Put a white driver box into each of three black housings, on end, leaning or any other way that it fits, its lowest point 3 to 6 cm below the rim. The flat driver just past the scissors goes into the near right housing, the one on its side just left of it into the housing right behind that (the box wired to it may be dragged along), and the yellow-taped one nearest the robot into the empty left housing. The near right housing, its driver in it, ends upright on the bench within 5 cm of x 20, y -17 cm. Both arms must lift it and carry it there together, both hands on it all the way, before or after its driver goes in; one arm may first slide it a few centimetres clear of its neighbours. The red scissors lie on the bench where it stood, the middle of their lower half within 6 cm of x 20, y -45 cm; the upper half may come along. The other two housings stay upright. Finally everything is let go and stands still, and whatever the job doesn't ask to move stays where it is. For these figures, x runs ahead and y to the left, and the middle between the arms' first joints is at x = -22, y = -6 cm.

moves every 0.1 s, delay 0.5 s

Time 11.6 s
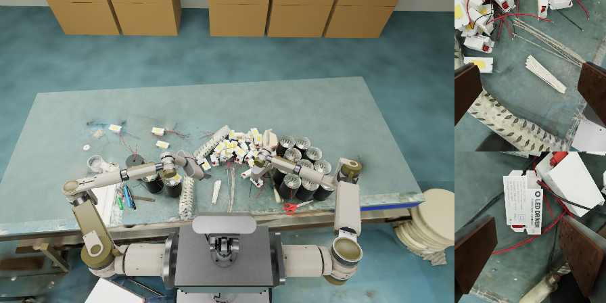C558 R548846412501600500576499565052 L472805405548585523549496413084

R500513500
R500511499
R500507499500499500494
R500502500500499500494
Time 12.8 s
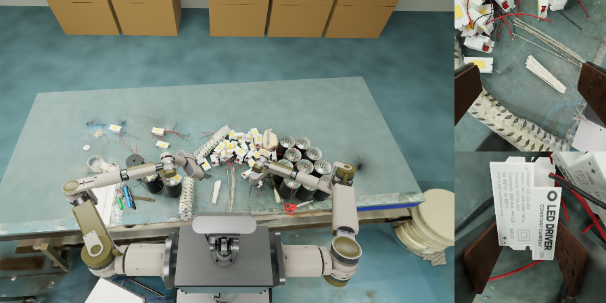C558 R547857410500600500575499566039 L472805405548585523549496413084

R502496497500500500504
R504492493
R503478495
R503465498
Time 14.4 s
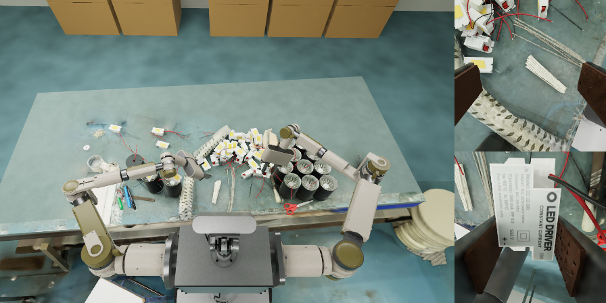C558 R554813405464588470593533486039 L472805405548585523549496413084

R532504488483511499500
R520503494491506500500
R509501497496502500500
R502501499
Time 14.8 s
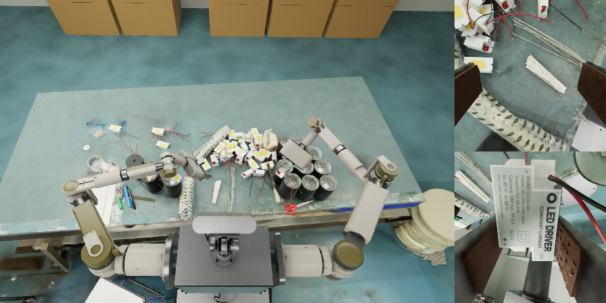C558 R569804399445569454576520439039 L472805405548585523549496413084

hold
hold
hold
R501506501
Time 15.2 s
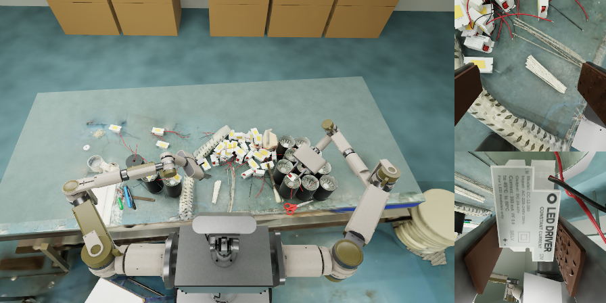C558 R584805394436556448563500423039 L472805405548585523549496413084

R501512502499501500500
R500517501
R500520500
R500520499
R500520499
R500517500
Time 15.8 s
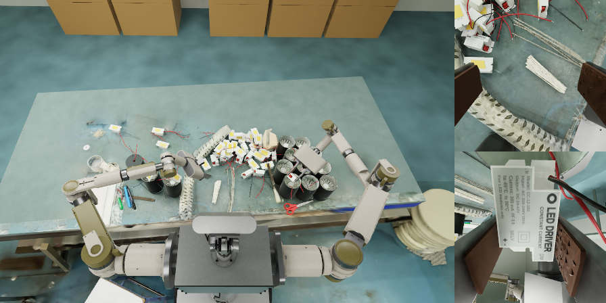C558 R584807394436556448563499422039 L472805405548585523549496413084

R499513500
R499507500
R500504500
R500502500500500500514
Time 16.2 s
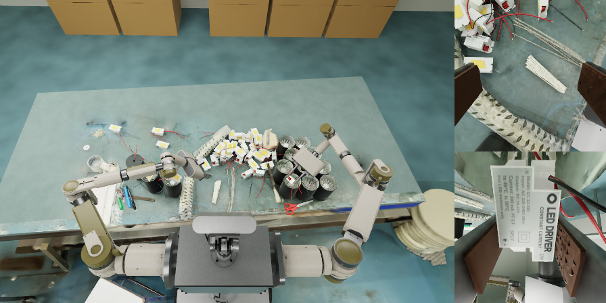C558 R584814393435555447563499422039 L472805405548585523549496413084

R500501500500500500507
hold
hold
hold
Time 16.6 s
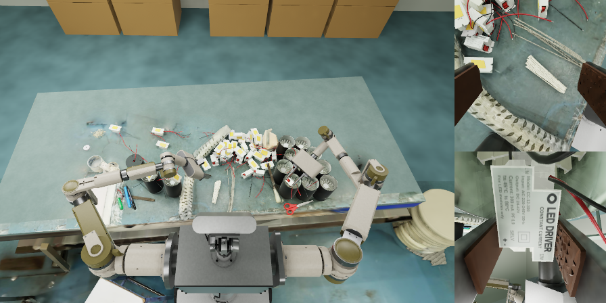C558 R584819394435555447563499422039 L472805405548585523549496413084

hold
R503494502
R506487505
R508477511
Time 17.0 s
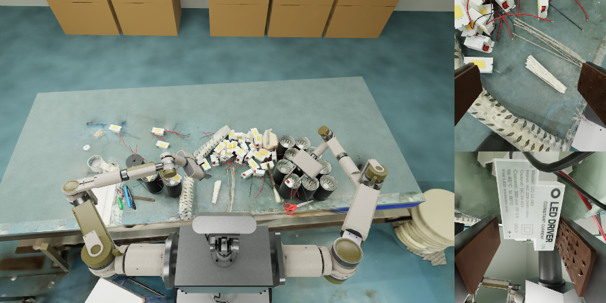C558 R584819394435555447563499422047 L472805405548585523549496413083

R510469515
R493478517502501498494
R475490518504501495494
R457498520508501489495
R444502523511501484500
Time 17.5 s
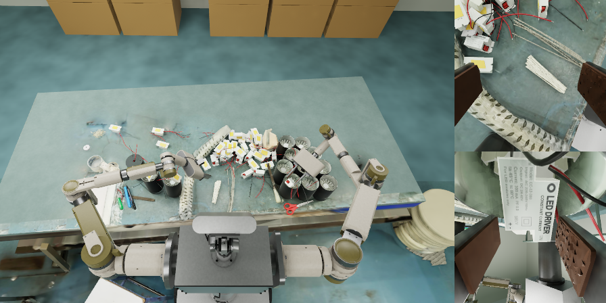C558 R586816395436555447563498422047 L472805405548585523549496413083

R439503523514501480500
R437504524516501478500
R439513523517501477500
R441523522518502477500
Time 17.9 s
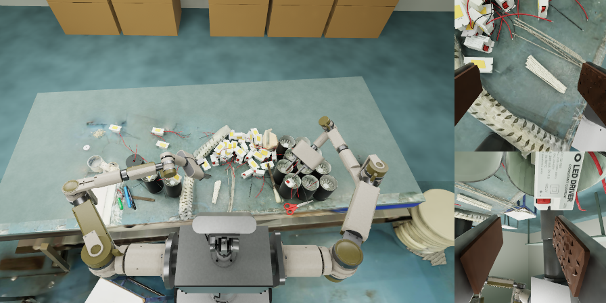C558 R583809401437558449562498421042 L472805405548585523549496413083

R449538518517502478500
R457550514516502479500
R467552509513501484500
R474550505510500488500
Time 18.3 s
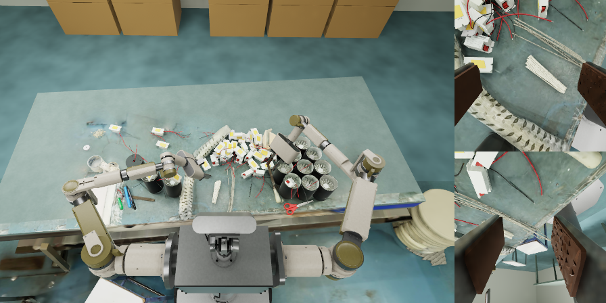C558 R559811412457583465557495418040 L472805405548585523549496413083

R485537503505501492500
R488523499502500496500
R494510500
R498503499
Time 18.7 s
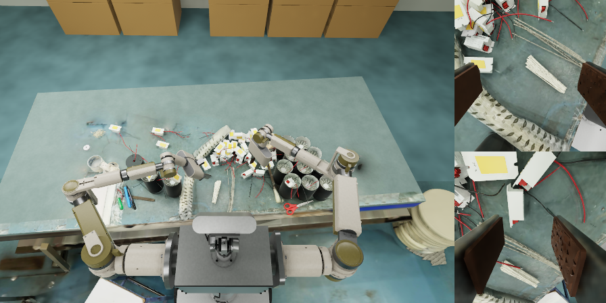C558 R537829423490599493552499414040 L472805405548585523549496413083

hold
hold
R500508500
R500515499
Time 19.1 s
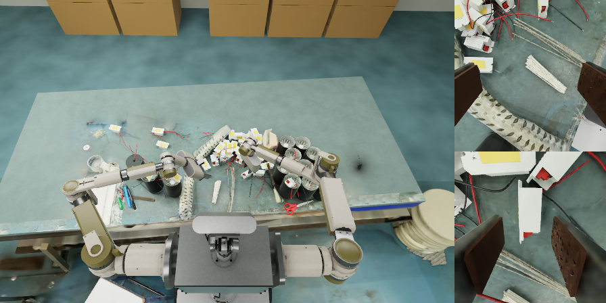C558 R532841425501600500551500414040 L472805405548585523549496413083

R500519497
R499519498
R500519499
R500518499
R500516499
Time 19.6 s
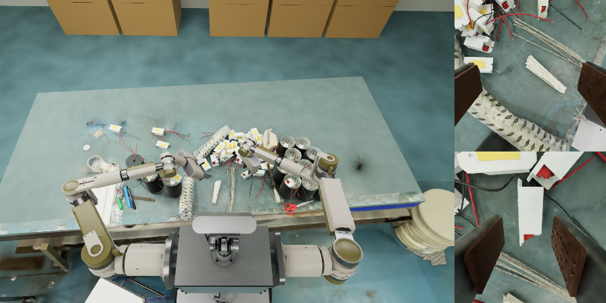C558 R531843425501600500551500414040 L472805405548585523549496413083

R500514499
R500508499500499501494
R499502499500499501494
R500500500500500500488
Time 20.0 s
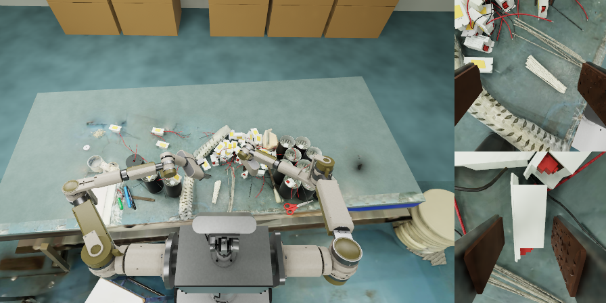C558 R531852424501600500550500414040 L472805405548585523549496413083

R500500500500500500488
R500500500500500500488
R500500500500500500488
R500500500500500500494
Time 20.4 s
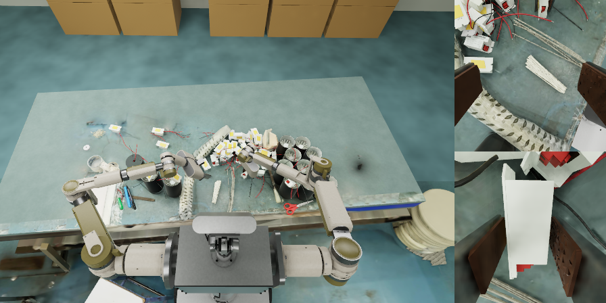C558 R531856424500600500551500414036 L472805405548585523549496413083

R500500500500500500494
R500493500500500500494
R500486500500500500504
R502473501
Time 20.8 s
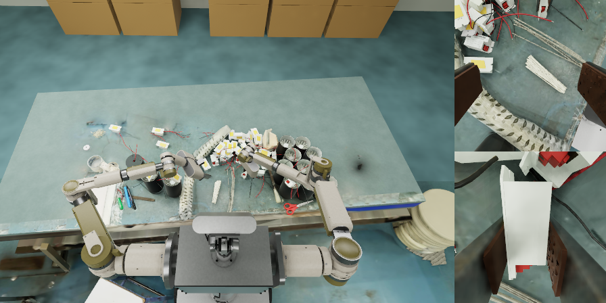C558 R531856424500600500551500414025 L472805405548585523549496413083

R503463501
R508455502500511500500
R513452501500522500500
R518449502501531500500
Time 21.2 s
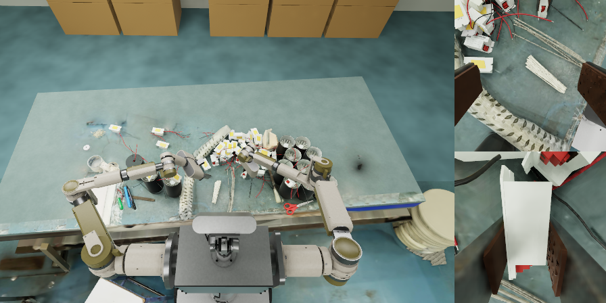C558 R531855424500600501552500414025 L472805405548585523549496413083

R520448501501538500500
R528452501501543500500
R534457500500546500500
R542470499500545500500
